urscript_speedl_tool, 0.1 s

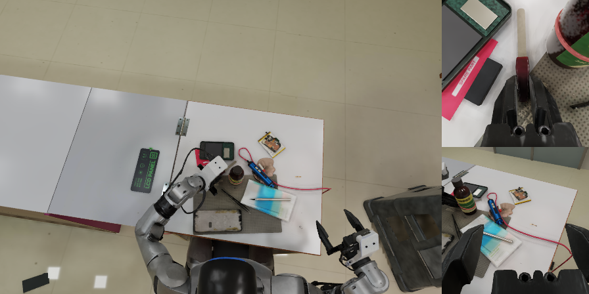R 319 807 98, -35 27 90, 94 4 35, 84. L 8 1004 272, 51 74 43, 66 -2 -75, 12. Camera 1017, 2 94 35, 100 -2 0

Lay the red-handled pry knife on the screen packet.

speedl(in_tool([0.000, 0.000, 0.000, 0.00, 0.00, 0.00]), a=5) # right
rq_move(0) # right
speedl(in_tool([0.042, 0.001, -0.017, -0.03, 0.18, -0.02]), a=5) # left
rq_move(255) # left
